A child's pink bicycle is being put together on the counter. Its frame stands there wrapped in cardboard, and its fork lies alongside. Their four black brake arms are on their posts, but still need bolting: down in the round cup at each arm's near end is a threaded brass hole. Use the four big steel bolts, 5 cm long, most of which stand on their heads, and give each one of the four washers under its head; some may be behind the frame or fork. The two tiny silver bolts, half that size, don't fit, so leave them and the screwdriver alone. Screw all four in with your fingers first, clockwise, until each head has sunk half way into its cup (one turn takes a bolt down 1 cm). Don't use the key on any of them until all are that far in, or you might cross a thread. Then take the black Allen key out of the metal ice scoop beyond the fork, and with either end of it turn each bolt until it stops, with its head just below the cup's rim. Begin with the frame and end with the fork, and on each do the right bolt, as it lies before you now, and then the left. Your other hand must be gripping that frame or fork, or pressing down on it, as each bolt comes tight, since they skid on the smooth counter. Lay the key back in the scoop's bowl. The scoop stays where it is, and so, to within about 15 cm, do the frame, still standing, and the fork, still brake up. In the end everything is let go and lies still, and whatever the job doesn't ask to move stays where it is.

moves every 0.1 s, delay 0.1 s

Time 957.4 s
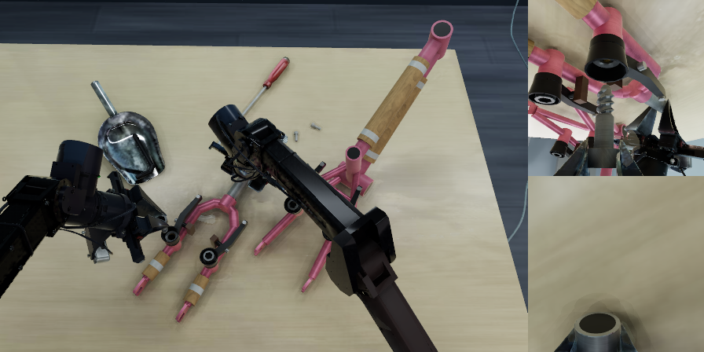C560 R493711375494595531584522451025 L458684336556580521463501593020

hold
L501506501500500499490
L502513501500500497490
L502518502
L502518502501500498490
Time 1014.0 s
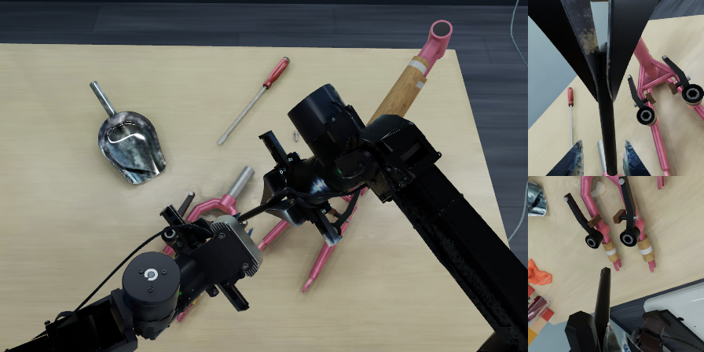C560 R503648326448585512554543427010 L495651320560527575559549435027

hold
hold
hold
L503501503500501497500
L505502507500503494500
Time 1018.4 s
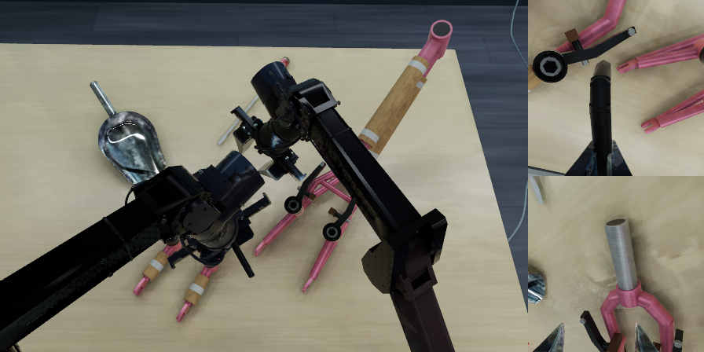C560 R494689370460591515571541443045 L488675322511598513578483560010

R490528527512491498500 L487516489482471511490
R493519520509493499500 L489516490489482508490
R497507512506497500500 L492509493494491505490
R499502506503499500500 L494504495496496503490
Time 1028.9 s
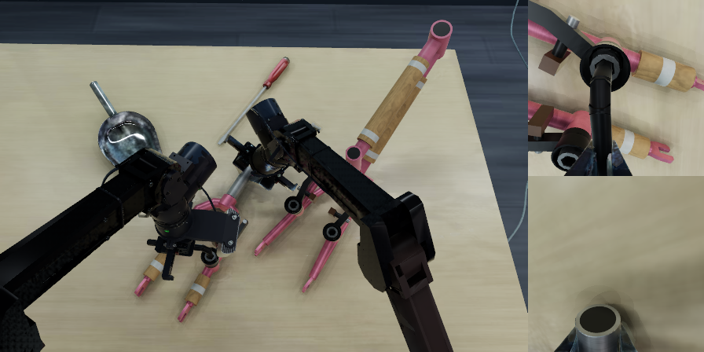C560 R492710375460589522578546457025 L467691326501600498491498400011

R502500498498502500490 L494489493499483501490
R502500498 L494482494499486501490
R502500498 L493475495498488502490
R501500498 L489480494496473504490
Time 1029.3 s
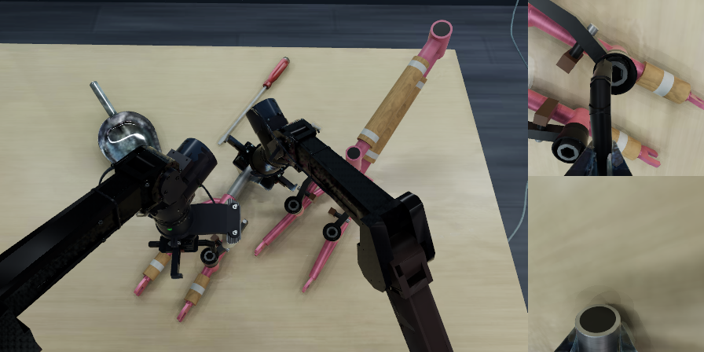C560 R492710375460589522577546456025 L469685327505600501503501400011

L487489494494456505490
L487495495493442505490
L487497497493435505490
L487496498494431505490
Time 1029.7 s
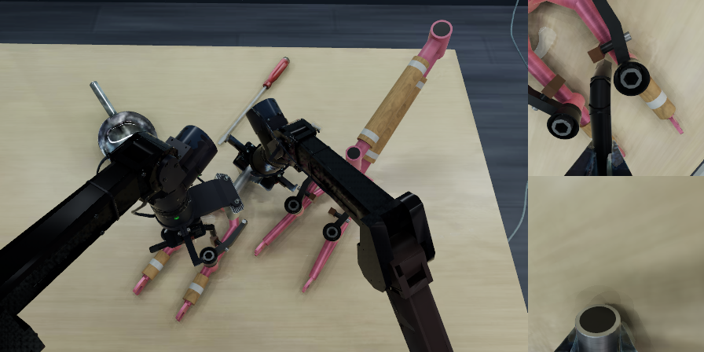C560 R492710375460589522577546455025 L470681328505600501556498417010

L488496498494430505490
L487496499494430506490
L487497500494430506490
L486497499495430506490
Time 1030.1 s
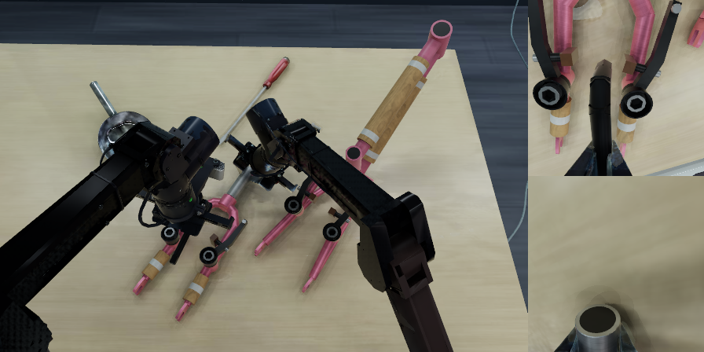C560 R492710375460589522577545455025 L471680331505600501598496482010

L486496499495430506490
L485496500495430506490
L485497500495431506490
L484499499496436506490
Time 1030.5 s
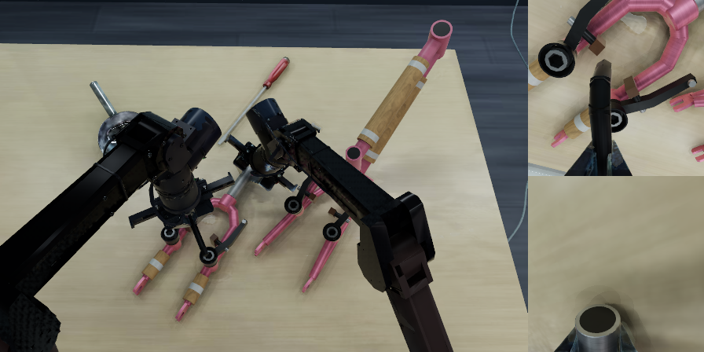C560 R492710375460589522577545455025 L472679334504600501582496557010

L484500499496442507490
L484504498496458507490
L484508496496471507490
L484506494497483506490
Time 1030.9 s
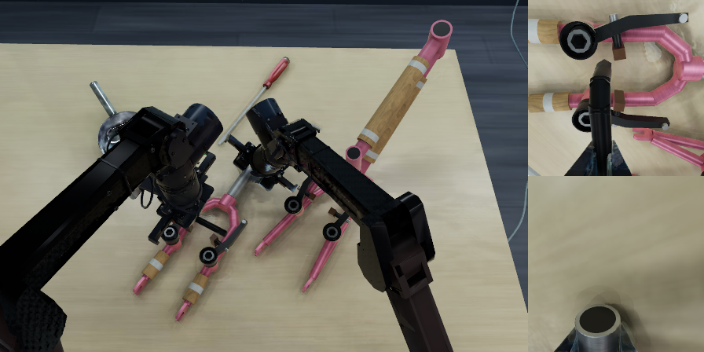C560 R492710375460589522577545455025 L472679335503600501545498589010

L484504494497489506490
L484501494497493506490
L484500494497494506490
L484500493497494506490
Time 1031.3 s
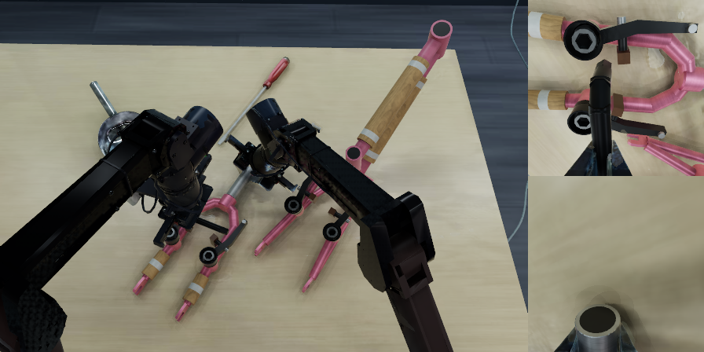C560 R492710375460589522577545455025 L472681335503600501541498591010

L484500493497494506490
L487499494498496505490
L492499496499498503490
L496499498
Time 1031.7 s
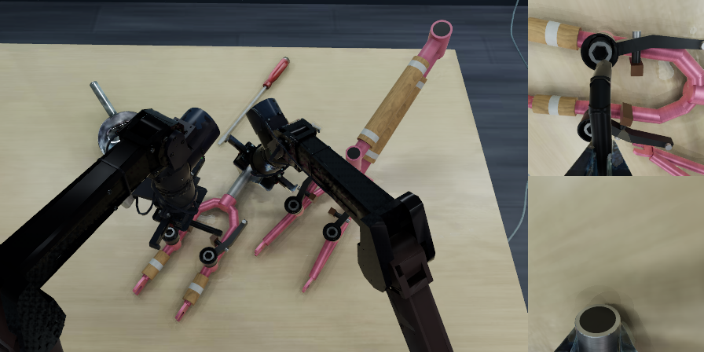C560 R492710375460589522577545455025 L468681334499600499538501593010

L498500499
hold
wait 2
L500503502499494501490
L500506504499488501490
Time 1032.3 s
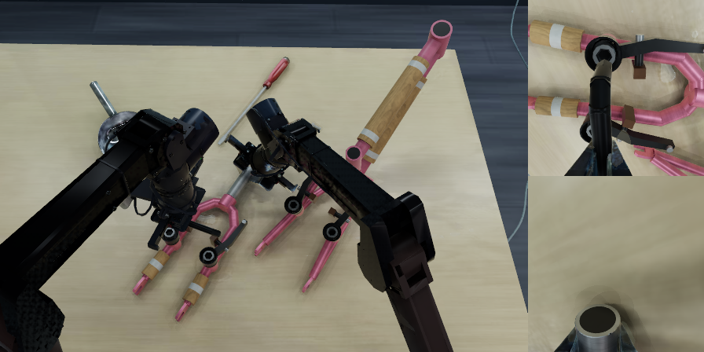C560 R492710375460589522577545455025 L468680334498600499535502594010

L501511508498478501490
L502515510498472501490
L503515508498476501490
L503513506499484500490
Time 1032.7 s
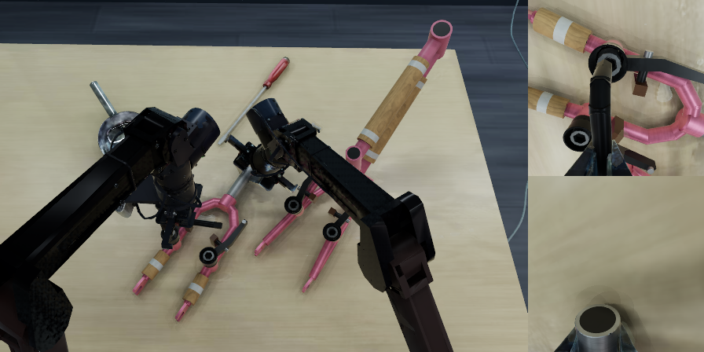C560 R492710375460589522577545455025 L467685336496600495507505600010

L503507504500492499490
L503504502500497499490
L503503501
L503503500
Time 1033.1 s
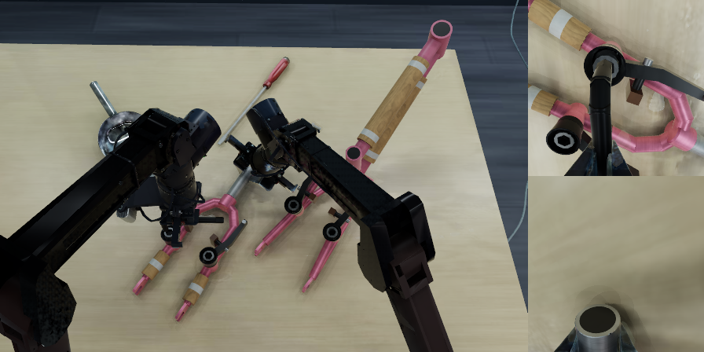C560 R492710375460589522577545455025 L467686337496600496501504600010

L503503500
L503503500
L502502500
hold
hold
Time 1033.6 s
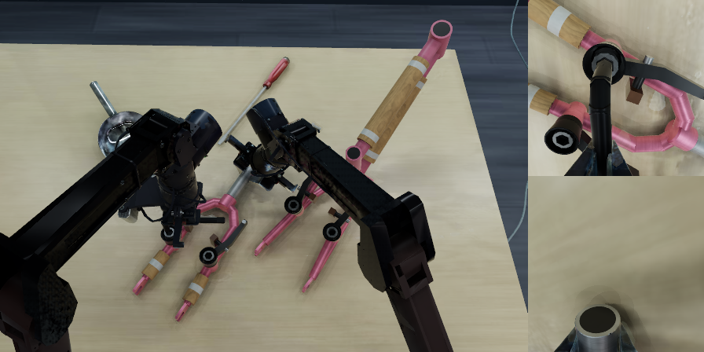C560 R492710375460589522577545455025 L468687337497600496501504600010

hold
L501501500
L501501499
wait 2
L500502501
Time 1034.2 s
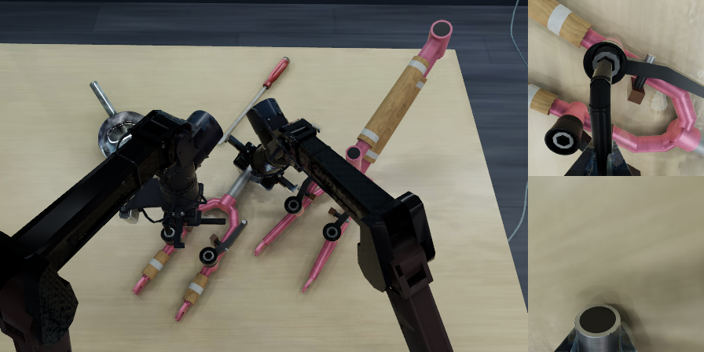C560 R492710375460589522577545455025 L468687337497600495501505600010

L500505500
L500507500
L500506501
L501503501
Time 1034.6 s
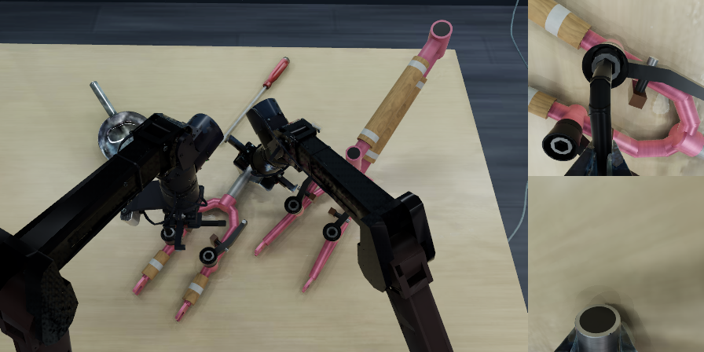C560 R492710375460589522577545455025 L468689337497600495501505600010

hold
L499500498500506500490
L499500495500513500490
L497499490500528500490
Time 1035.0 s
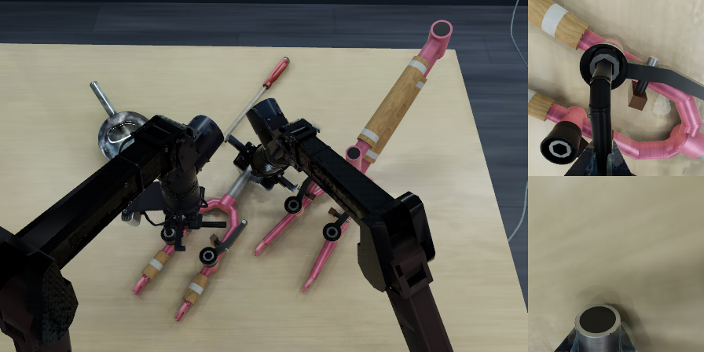C560 R492710375460589522577545455025 L468691336497600495507506600010

L496498487501539500490
L492498485501547500490
L490498486501551500490
L487498488501552500490
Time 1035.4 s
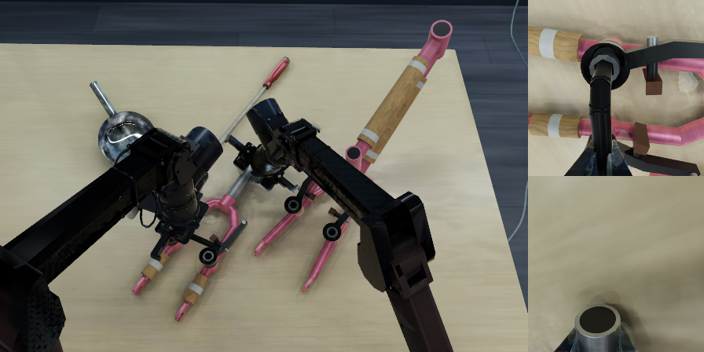C560 R492710375460589522577545455025 L467690330497600496556505583010

L485499490501552500490
L483499493502552500490
L482499495502553500490
L481498498502553501490
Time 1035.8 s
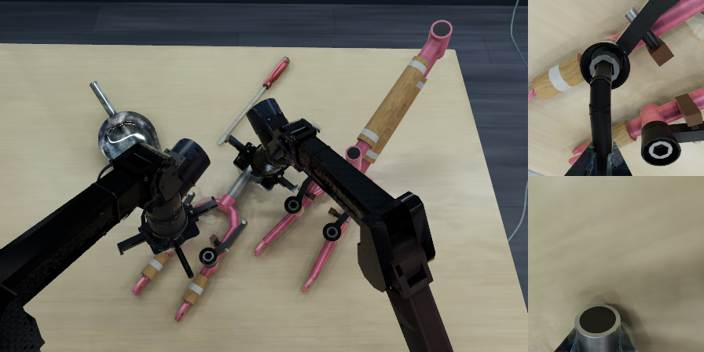C560 R492710374460589522577545455025 L462691326497600498594503533010

L481499500502553501490
L481499504502552500490
L481499506502553500490
L483499509502553500490
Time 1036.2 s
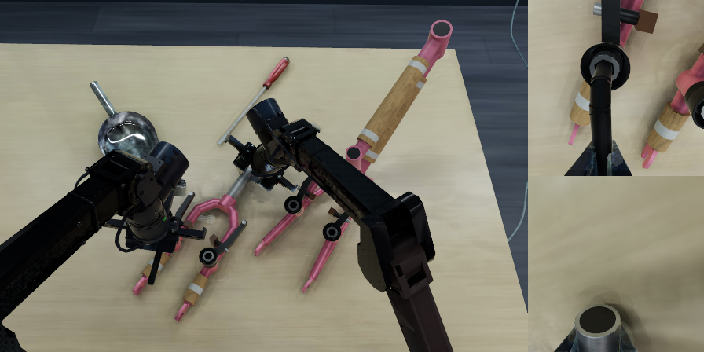C560 R492710374460589522577545455025 L455691326498600500595502470010

L484499511502553500490
L486499513501553500490
L488499515501553500490
L491499517501553500490
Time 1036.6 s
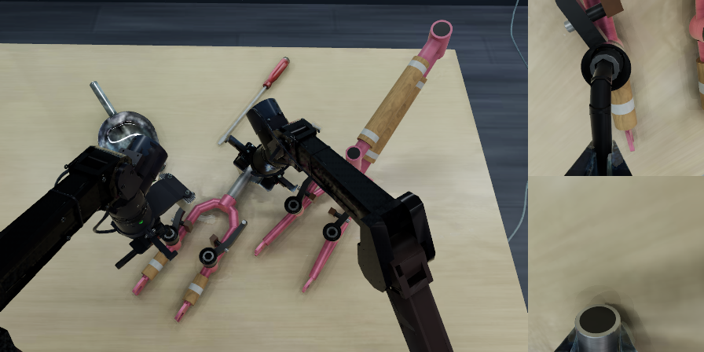C560 R492710374460589522577545455025 L449691330500600501559501419010

L493499518501552499490
L496500516502546499490
L498500515502540499490
L499499514502536500490
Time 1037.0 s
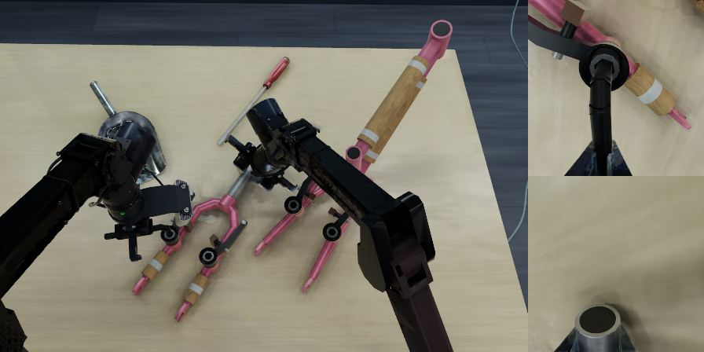C560 R492710374460589522577545454025 L447691335502600500508500400010

L500499514501536500490
L502499512501533500490
R499500502 L504499510502530500490
R499500502 L503499507502520500490
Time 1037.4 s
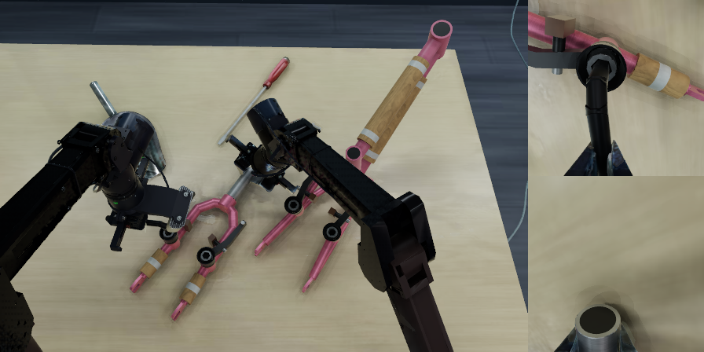C560 R493710374461589521576545453025 L447691339502600498476499403011

R499500502 L503499504502513499490
R499500502 L503499503501508499490
R499500502 L503499503501506499490
R499500502 L503499502501506499490
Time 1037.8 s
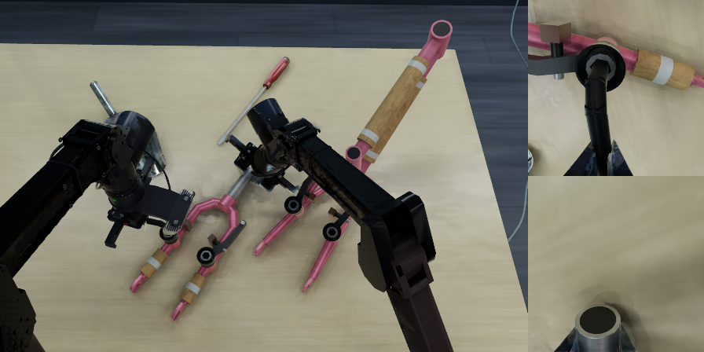C560 R493710374461589521576545453025 L447691339502600499469499405011

R499500502 L502499502501505499490
R499500502 L502499502501504499490
L502499501
L502499501
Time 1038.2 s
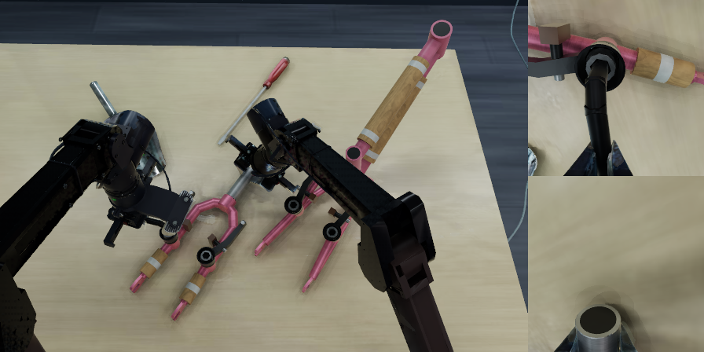C560 R493710374460589521577545454025 L447691340502600499466500406011

L502499501
L502499501
hold
hold
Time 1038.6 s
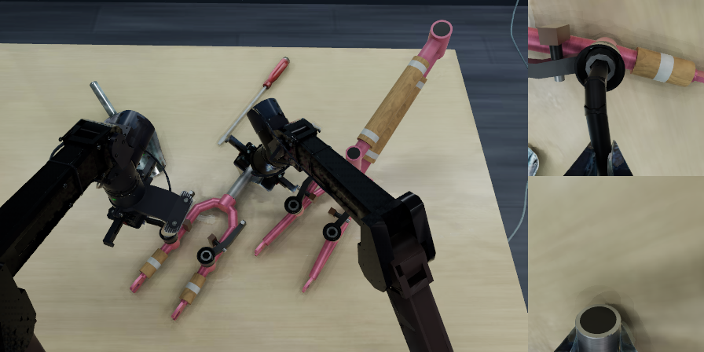C560 R492710375460589521577545455025 L447691340502600499465500406011

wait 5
L501500498500494500490
L500500496500488500490
L499500493500479500490
L497500491500473500490
R502500499 L496499491500473500490
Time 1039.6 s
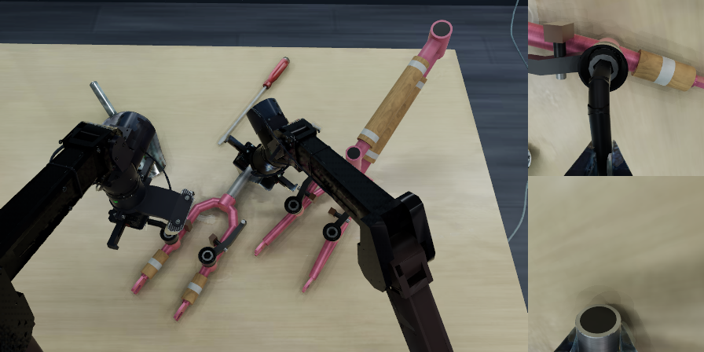C560 R492710375460589522578546457025 L447691338502600500480501402010

R502500499 L496498492499477500490
R502500499 L496495494499481500490
R502500499 L496494494499483501490
R502500499 L496490495499486501490
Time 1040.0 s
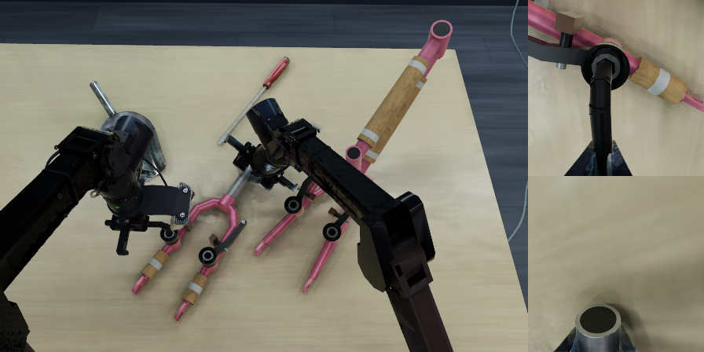C560 R492710375460589522578546457025 L448689337504600501498501400010

R502500499 L494488495499488502490
R502500499499501500514 L491486494498491503490
R501500499499501500511 L491484494498493504490
R501500499499501500509 L491491501499487503490
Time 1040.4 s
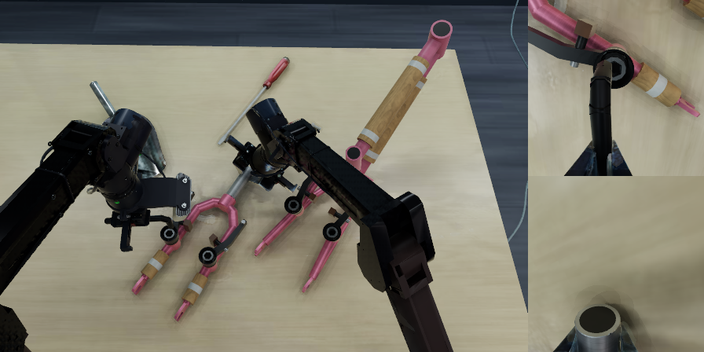C560 R492710374461589521577545455034 L449684337505600503503502400010

R501499502 L490499507500481502490
R501499503 L489506521502467499490
R501499503 L489508533504457496490
R503493501 L488508546505445492490
